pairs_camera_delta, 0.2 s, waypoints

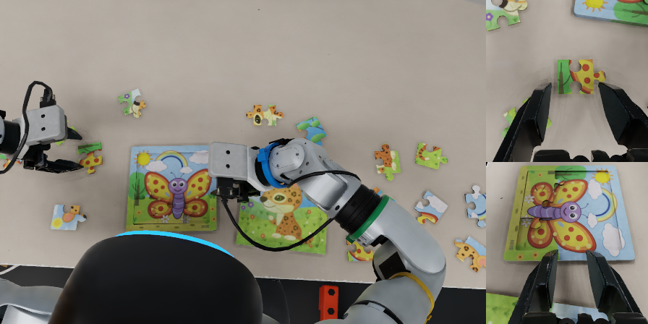R -44 34 674, -74 21 64, -1 -95 31, 30. L -280 -18 688, 58 16 80, 17 93 -31, 49. Camera 672, 0 -31 -95

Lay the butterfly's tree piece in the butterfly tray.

R: position x=+1 y=+6 z=+8 rotation rx=-0.9 ry=+0.4 rz=-0.5 grip=+1 | L: position x=-1 y=+7 z=+13 rotation rx=-0.9 ry=-0.5 rz=+0.1 grip=+1
